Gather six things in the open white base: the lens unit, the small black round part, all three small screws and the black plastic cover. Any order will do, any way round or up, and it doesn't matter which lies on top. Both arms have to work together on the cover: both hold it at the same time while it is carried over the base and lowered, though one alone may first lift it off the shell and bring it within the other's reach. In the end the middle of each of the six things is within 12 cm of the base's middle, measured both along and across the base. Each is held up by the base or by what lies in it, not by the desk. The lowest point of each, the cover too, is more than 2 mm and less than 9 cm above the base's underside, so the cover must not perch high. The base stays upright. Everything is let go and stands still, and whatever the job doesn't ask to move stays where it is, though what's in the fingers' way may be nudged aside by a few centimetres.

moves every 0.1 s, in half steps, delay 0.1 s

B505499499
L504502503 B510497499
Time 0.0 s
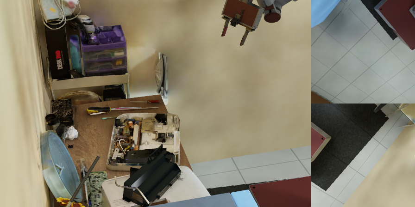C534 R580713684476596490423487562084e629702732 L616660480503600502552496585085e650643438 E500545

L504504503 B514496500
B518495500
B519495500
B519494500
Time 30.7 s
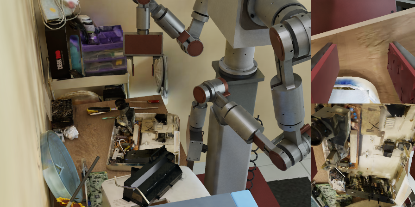C534 R488730642498598479600503504070e539716678 L531780566491600501497500400036e597723513 E500545

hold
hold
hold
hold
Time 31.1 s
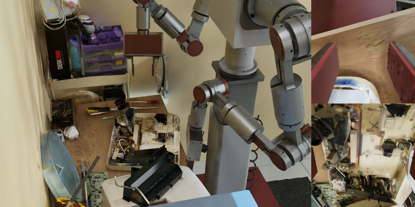C534 R488731642498598478600503503070e539717678 L531780566491600500497500400036e597723513 E500545

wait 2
L516500493507486495500
L531500486512474492500
L550502477519450496500e605486517
L559504471525430497500e643474517
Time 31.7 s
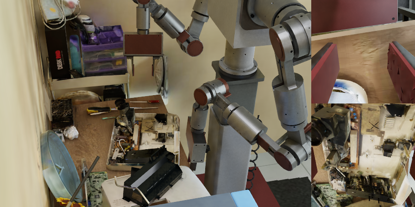C534 R488731642498598478600503503070e539717678 L534780564493600506513507401036e604722513 E500545

L556506475526422503500
L543504478524416513500
L535502480519422516500
L526502483515430515500e580460437
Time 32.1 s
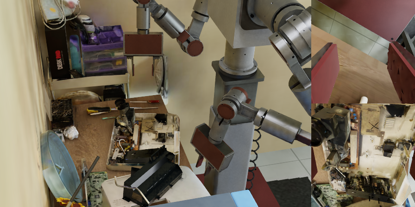C534 R488730642498598479600503503070e539716678 L543780559478596517566528430036e635713517 E500545

L522502484523426517500e573460421
L517504477528422522500
L524504482536424522486
L520502484542424523486e598408569
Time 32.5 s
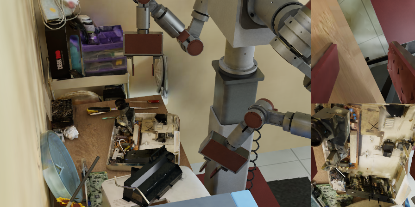C534 R488730642498598479600503503070e539716679 L545780555453587516586549487032e655700515 E500545

L516502483548428524495e573414582
L511502484551432529500
L509500485557434530500
L505500485561438533500
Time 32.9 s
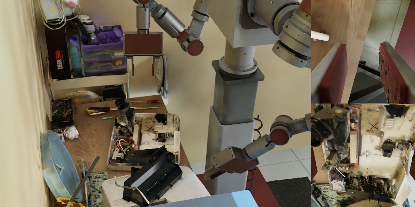C534 R488730642498598479600503503070e539716679 L548781552428568515564556552023e669683535 E500545

L502500482560440535500
L498498481562442537500
L489500483562446537500
L480502480560448539500e461560482
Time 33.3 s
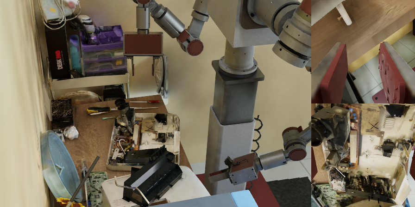C534 R488730642498598479600503503070e539716679 L548781549409541504518530594023e663681549 E500545

L461502480544460535500e456570467
L447506481531474529500
L445504489514488519500
L453502492502498511500
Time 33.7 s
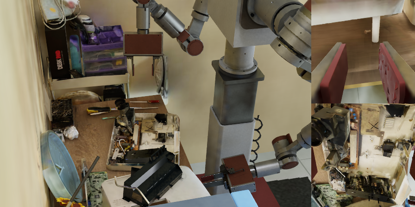C534 R488730642498598479600503503070e539716679 L540782545403520489489501599023e653694545 E500545

L475500495e491524472
L492500498e504512478
hold
hold
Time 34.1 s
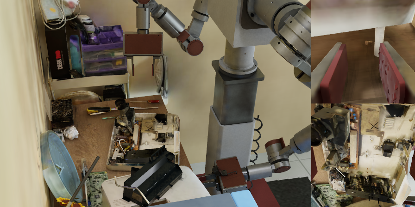C534 R488730642498598479600503503070e539716679 L534782544402516489489500599023e649699542 E500545

hold
L493502496499490504493
L484504491498482510493
L475504491498488508500e465526493
L469502490499492504500e476524477
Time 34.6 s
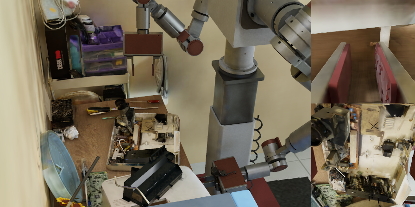C534 R488730642498598479600503503070e539716679 L533783543403512481481500598017e645701545 E500545

L469502490
L469502494
L474502497
L479502502e491514472
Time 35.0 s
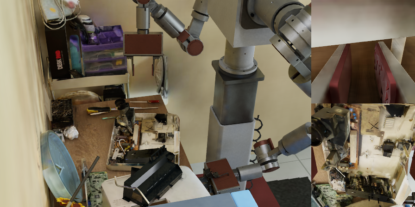C534 R488730642498598479600503503070e539716679 L527783542403511479478500598017e641705542 E500545

L489500506e497514467
L496500509
L498500510
L498500512
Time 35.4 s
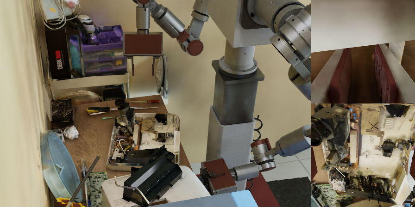C534 R488730642498598479600503503070e539716679 L525784543403511478478500598017e639707538 E500545

L498498512e496508481
L496498511e497510475
L499500504
hold
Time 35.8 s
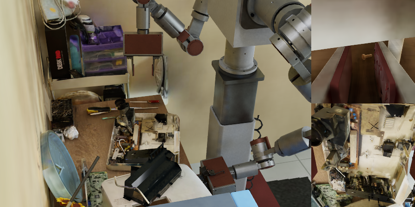C534 R488730642498598479600503503070e539716679 L524784545403511478478500598016e638708536 E500545

hold
hold
L494500501
L488502500501500496500
L484500499
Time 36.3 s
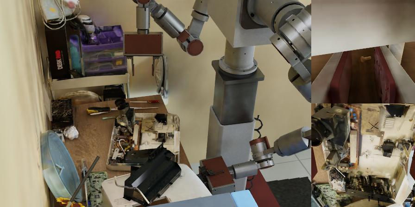C534 R488730642498598479600503503070e539716679 L523784545403511479478500598016e638708535 E500545

L486500499e493510476
L486500497e490514469
L485500495
L488500498
